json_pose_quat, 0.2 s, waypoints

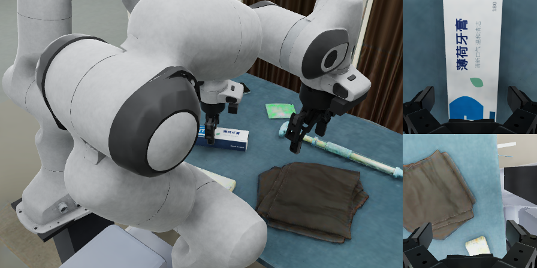R 326 -258 299, -4 2 -100, -100 5 4, 85. L 441 124 45, 11 6 -99, -84 -54 -12, 85. Camera -364 -608 922, 55 54 -63, 70 -72 0
{"right": {"position": [0.326, -0.258, 0.299], "rotation": [0.008, 0.691, -0.723, -0.018], "gripper": 0.085}, "left": {"position": [0.441, 0.124, 0.045], "rotation": [0.052, -0.876, 0.479, -0.032], "gripper": 0.085}}

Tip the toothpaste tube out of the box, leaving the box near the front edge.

{"left": {"position": [0.442, 0.124, 0.026], "rotation": [0.055, -0.875, 0.479, -0.029]}}
